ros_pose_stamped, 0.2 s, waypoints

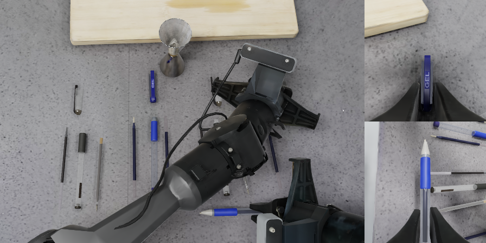R 230 -140 69, 30 48 -83, 94 1 35, 9. L 437 -188 16, 62 -42 -66, -42 -89 17, 14. Camera 154 5 718, 30 -6 -95, -2 -100 6
right_pose: {position: {x: 0.2303, y: -0.1399, z: 0.0686}, orientation: {x: -0.639, y: -0.710, z: -0.291, w: 0.048}}
right_gripper: {position: 0.0091}
left_pose: {position: {x: 0.4372, y: -0.1884, z: 0.0160}, orientation: {x: 0.895, y: -0.165, z: 0.379, w: 0.167}}
left_gripper: {position: 0.0138}

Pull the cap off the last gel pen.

right_pose: {position: {x: 0.2306, y: -0.1398, z: 0.0688}, orientation: {x: -0.639, y: -0.710, z: -0.291, w: 0.048}}
right_gripper: {position: 0.0000}
left_pose: {position: {x: 0.4341, y: -0.1846, z: 0.0203}, orientation: {x: 0.894, y: -0.177, z: 0.383, w: 0.152}}
left_gripper: {position: 0.0000}
